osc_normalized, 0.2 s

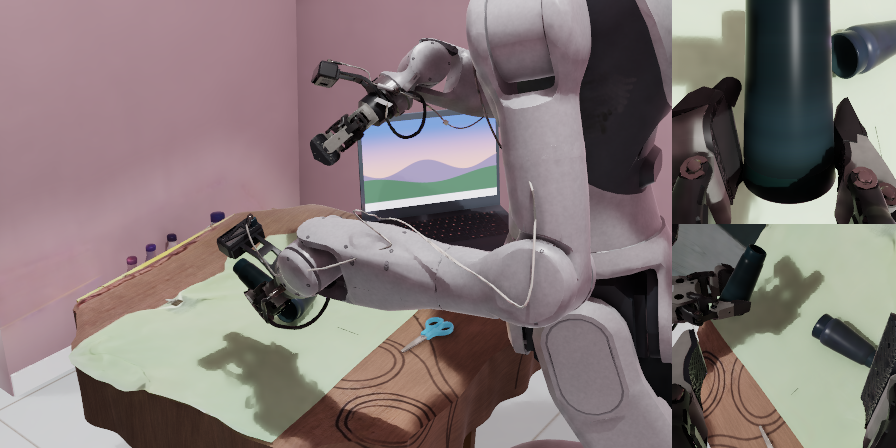R 412 -35 293, 48 72 -49, 57 -69 -46, 91. L 393 179 120, 61 -46 -65, -35 -89 31, 45. Camera -241 1241 817, 40 -82 -42, -90 -44 0

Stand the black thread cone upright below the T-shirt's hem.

[-0.028, 0.123, -0.080, 0.063, 0.030, 0.074, -0.44, -0.015, -0.004, 0.034, -0.024, -0.069, -0.110, 0.53]
